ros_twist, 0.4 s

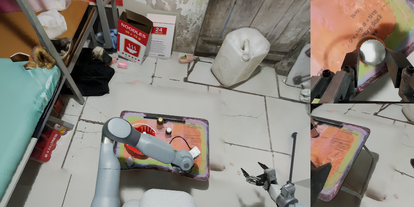R 303 -457 289, 76 31 -57, 37 -93 -1, 101. L 342 -170 117, 23 -26 -94, -76 -65 -1, 32. Camera 57 42 1304, 49 2 -87, 8 -100 2

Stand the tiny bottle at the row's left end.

right_twist: {linear: {x: 0.000, y: 0.000, z: 0.000}, angular: {x: 0.00, y: 0.00, z: 0.00}}
right_gripper: {position: 0.101}
left_twist: {linear: {x: 0.001, y: -0.002, z: -0.010}, angular: {x: 0.00, y: 0.00, z: -0.02}}
left_gripper: {position: 0.052}
